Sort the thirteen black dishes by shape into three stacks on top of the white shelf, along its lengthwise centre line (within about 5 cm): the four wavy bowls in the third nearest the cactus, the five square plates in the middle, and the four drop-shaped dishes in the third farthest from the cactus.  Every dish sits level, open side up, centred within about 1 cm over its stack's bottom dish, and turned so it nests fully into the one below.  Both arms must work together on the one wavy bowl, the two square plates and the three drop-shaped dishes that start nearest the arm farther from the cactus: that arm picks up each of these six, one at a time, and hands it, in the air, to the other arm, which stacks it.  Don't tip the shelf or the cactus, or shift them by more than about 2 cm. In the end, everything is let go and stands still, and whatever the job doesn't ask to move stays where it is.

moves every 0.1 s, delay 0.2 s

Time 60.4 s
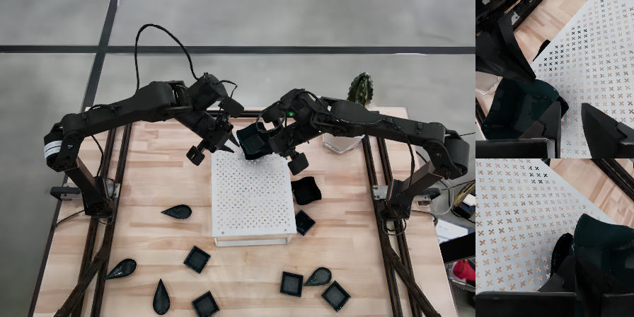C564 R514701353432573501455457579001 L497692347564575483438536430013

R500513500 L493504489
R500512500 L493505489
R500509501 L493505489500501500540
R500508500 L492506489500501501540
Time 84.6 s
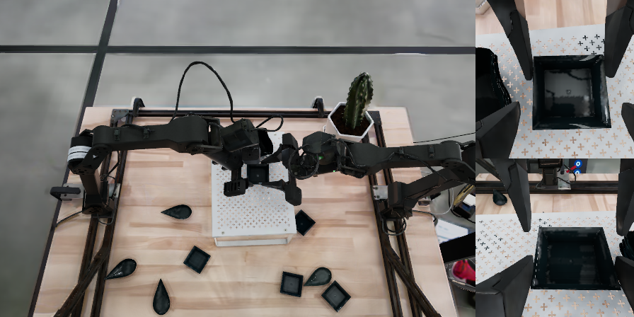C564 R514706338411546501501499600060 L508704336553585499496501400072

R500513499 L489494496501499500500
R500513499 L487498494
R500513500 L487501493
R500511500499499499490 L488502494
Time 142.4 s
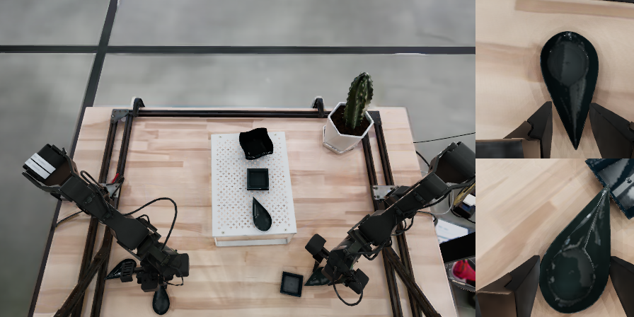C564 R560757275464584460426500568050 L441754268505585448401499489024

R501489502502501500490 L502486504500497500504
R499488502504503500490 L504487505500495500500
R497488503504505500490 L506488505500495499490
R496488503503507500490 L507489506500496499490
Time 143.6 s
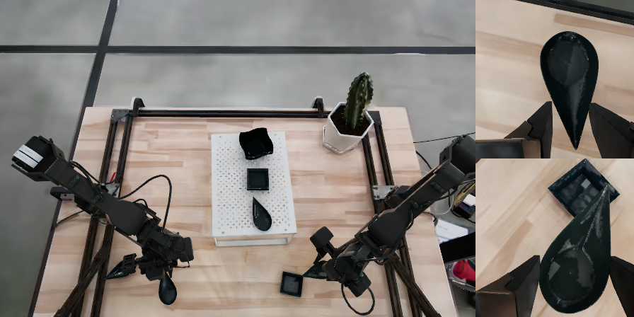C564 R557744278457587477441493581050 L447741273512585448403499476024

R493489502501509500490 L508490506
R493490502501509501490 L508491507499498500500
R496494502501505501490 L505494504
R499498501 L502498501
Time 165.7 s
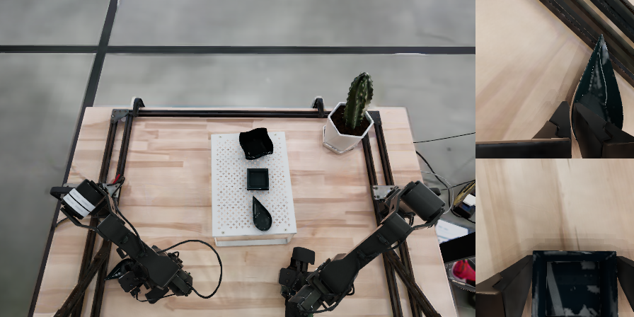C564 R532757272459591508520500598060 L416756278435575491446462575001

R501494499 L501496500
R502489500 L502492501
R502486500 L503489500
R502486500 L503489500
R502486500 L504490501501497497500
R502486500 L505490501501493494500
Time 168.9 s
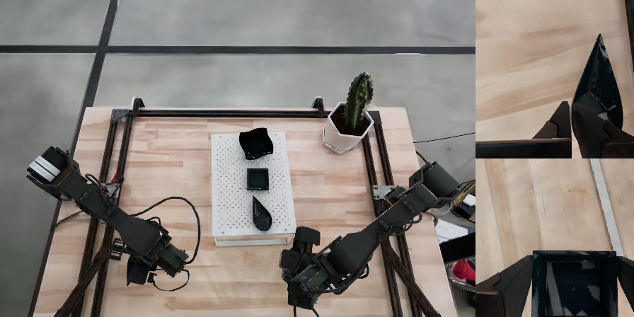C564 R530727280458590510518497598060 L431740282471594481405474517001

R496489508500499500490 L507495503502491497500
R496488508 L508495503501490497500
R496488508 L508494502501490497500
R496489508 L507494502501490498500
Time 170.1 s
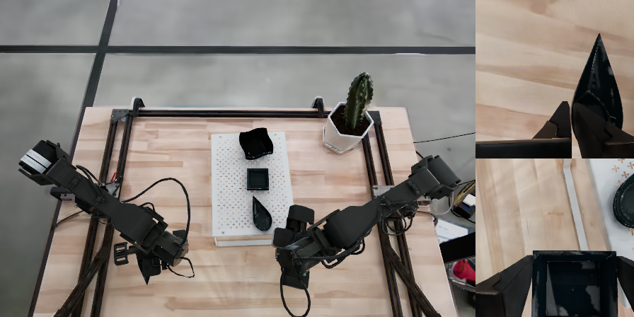C564 R525715291458590510517497599060 L439735285490597479404485478001

R495492512 L507495503501490498500
R496493512 L508494503500490498500
R496493511 L508494503500490498500
R495493511500499500490 L507494502500490498500
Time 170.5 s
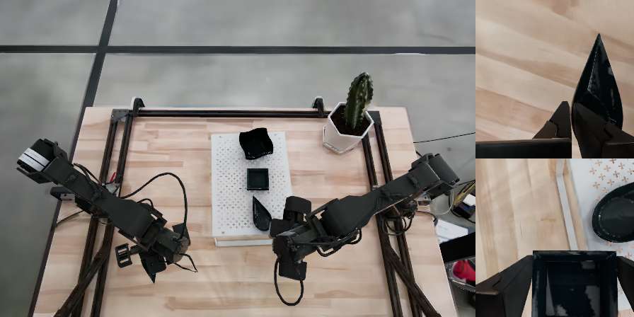C564 R523711295458590510516496599060 L442733285495598479407488464001

R495494512 L507495503500490498500
R495495513500498500490 L507495503500490498500
R495496512 L507495503500490498500
R495495513 L507495503499490498500
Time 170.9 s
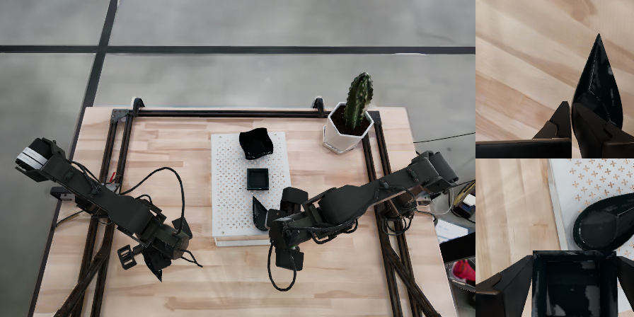C564 R521709300458590509515497599060 L445731286501598479413490452001

R496496513 L508494503499490498500
R495497513500499500490 L507494503500490498500
R494497513 L508494503500490498500
R495496512 L507495503499491498500
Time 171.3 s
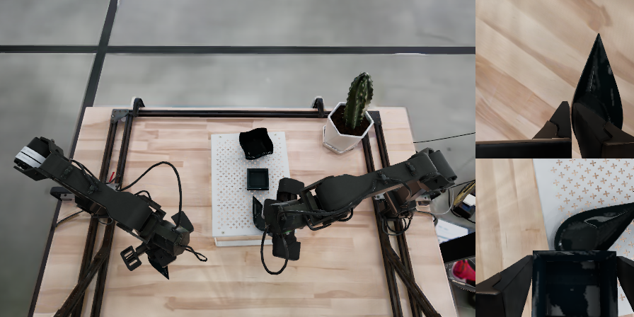C564 R520708305458590509514497599060 L448729287506597478420492440001

R495497513500499500490 L507495502499491498500
R495498513 L507495503499490498500
R495498513 L507495503499490499500
R495498513500499500490 L507494503499490499500
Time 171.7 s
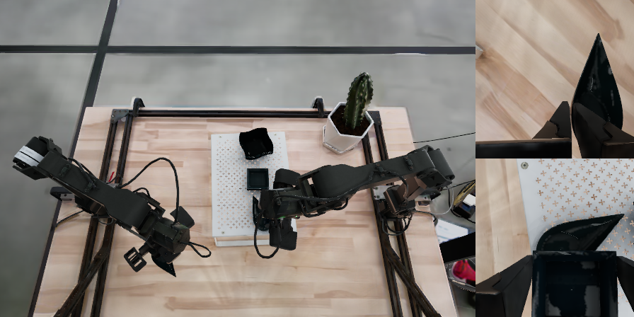C564 R518706311458590508513497599060 L451727288511597479429493430001

R494498513 L507494503499490499500
R495498513 L507495503499490498500
R495498513500499500490 L507494503499490498500
R494499513 L507494503499490498500
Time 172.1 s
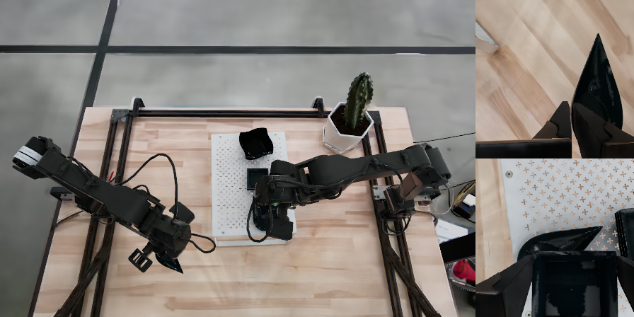C564 R515705316458590508511497599060 L454725289516597480439494421001

R494499513500498500490 L507495503499490499500
R495499512 L507495503499490499500
R495499513 L507494502499490499500
R494500513 L507495502499491499500
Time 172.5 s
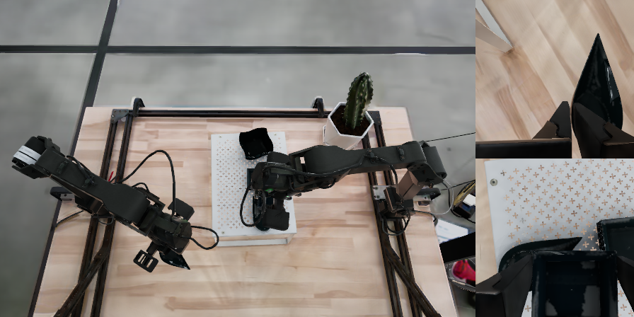C564 R513705321458591507510497599060 L457723290521596481450494413001

R494500513500498500490 L507495503499491498500
R494500512 L507495504499490498500
R495501512 L507494503499490499500
R495501513499499500490 L507494503498490499500
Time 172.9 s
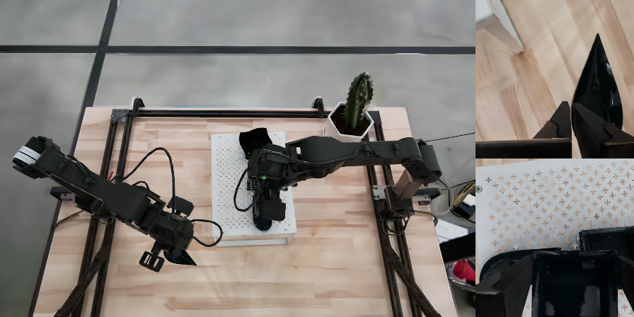C564 R511705327458591506508497600060 L460721291525595484462494408001

R494501513499498500490 L507495503498490499500
R494502513 L507495503499490498500
R495504512500498500490 L508495503499490498500
R495505511499497500490 L508495503498490499500
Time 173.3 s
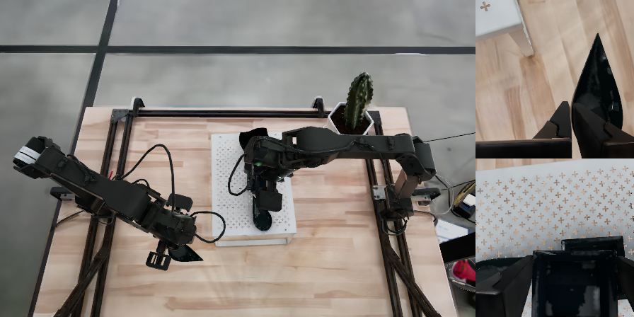C564 R509706332458591505507498600060 L463719292529595485475493403001

R495507510499496500490 L507494503498490499500
R496510509499496499490 L507494503499490498500
R497511505 L507495504499489498500
R498512502 L508495503498489499500
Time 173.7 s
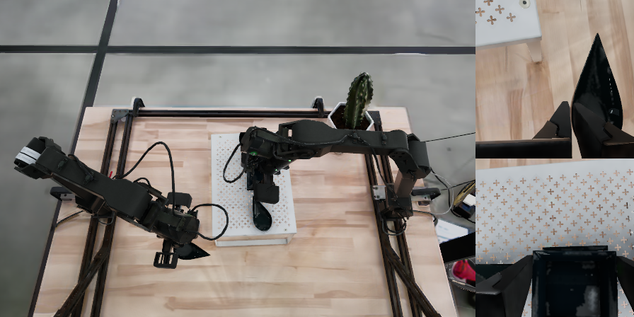C564 R507708337458591502503499600060 L466717293532594488489491401001

R499511500 L508494503498489499500
R499509500 L508494504499489498500
R500504500499499500514 L508495505499489498500
R500500500499499500513 L508495504499489499500
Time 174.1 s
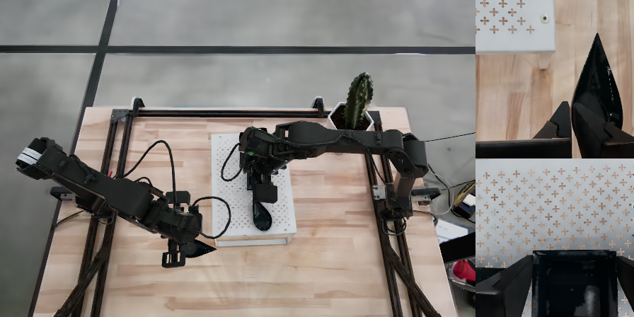C564 R507712338459591501501499600060 L469715294536593492504490401001

R501495500500500500509 L510493504498487498500
R501492500 L512492505498484498500
R501494500 L508495503499489499500
R502491499498503500500 L507495503499490498500
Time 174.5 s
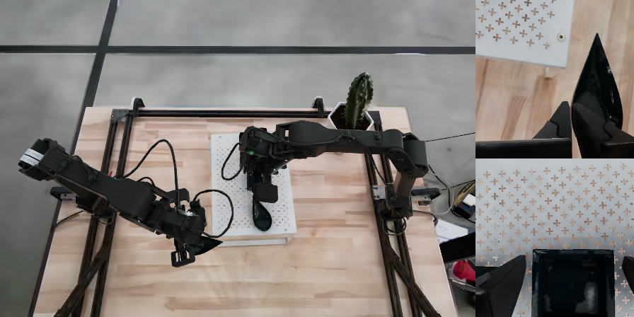C564 R507712338458591500500500600072 L473713296539592497520488403001

R502488499496506499500 L508495504499489498500
R502486499495507500500 L509494504499488498500
R503487497492510499500 L509495505499488498500
R503489495489514498500 L509494505500488498500
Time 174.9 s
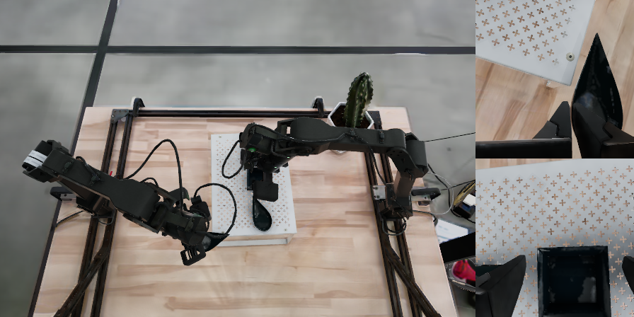C564 R508708337459591500505503600072 L477711297542591502536486408001

R504489493487516498500 L510494505500487497500
R504490492487516498500 L510495505500486497500
R503491490487516498460 L511494505499486497500
R503491489488517498460 L511495505499486497500
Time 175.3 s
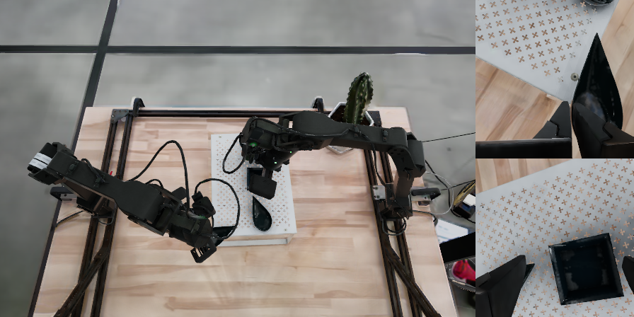C564 R509703336460591495525516596072 L481709299544589510551485415001

R503493488488516497460 L511494506500485497500
R503493488488516498476 L511495506500485497500
R504494488488516498488 L511494507500485496500
R504495488488516498500 L511494507501486495500
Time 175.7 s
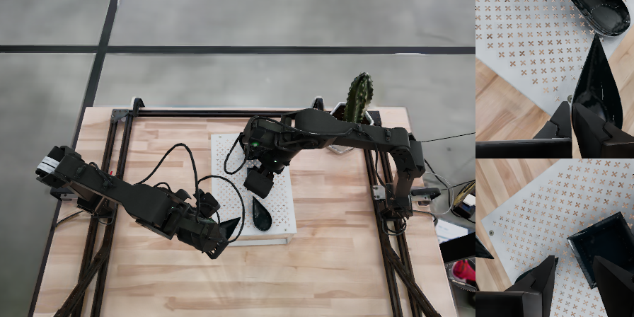C564 R510700331461591489546530583023 L486707302544588519566482427001

R503495488489515498500 L511495507501487496500
R503496488489514498500 L510496506501487496500
R502496489490513498500 L509496505500488496500
R502497490490512498500 L508496505500489496500
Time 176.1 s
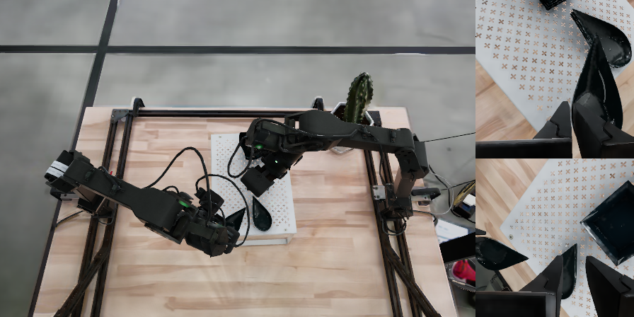C564 R512698327460590484564540566016 L490705304545585528577479440001

R502498492492510499500 L507497504500491496500
R502498492493509499500 L506497504501492496500
R501498492493509499500 L506497504501493497500
R501498494494508499500 L506497504500494497500
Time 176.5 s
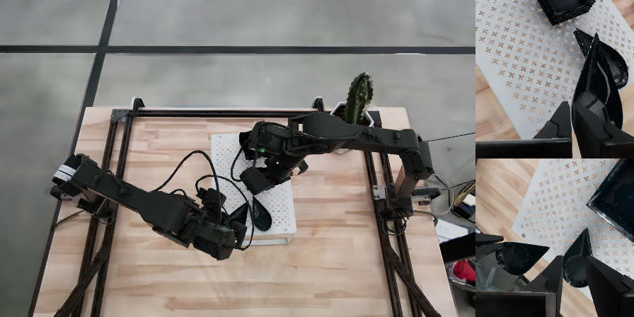C564 R513697323459589480574545550016 L494704306545582535584475452001

R501498494495507499500 L505498503500494497500
R501499495495506499500 L504499503501494498500
R501499495495506499500 L504498502501495498500
R501499495496506499500 L504499503500495498500
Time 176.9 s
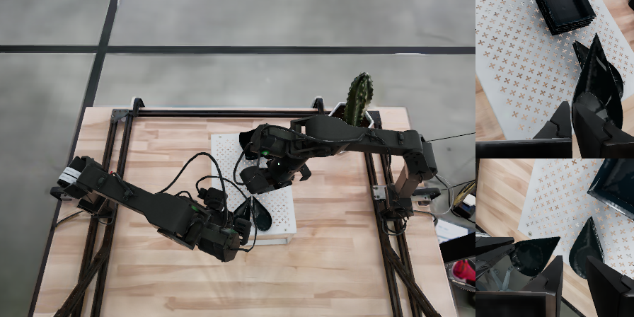C564 R513696320458588478579547538016 L496703307545580540587471459001

R501498495496506500500 L504498503500495497500
R501498495496506500500 L504498502500495497500
R501499495495505499500 L504498502501496498500
R501499496495506499500 L504498503501496498500
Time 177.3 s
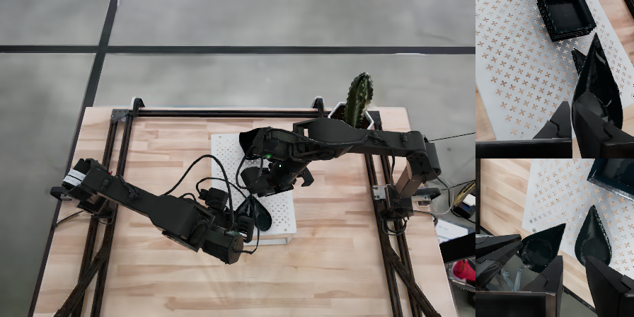C564 R514696318457587477582549529016 L498702308545578544588469465001

R501499495495506499500 L504498503500495497500
R501499494496506499500 L504498502500495497500
R501499495496505499500 L504499503500495497500
R501499495496505499500 L504498503501496497500
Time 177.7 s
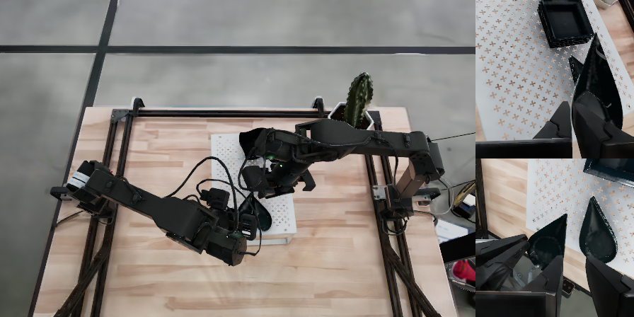C564 R514695317455586475585549518016 L499702309545576547589466470001

R500500498497503500500 L502499502501497498500
hold
hold
hold
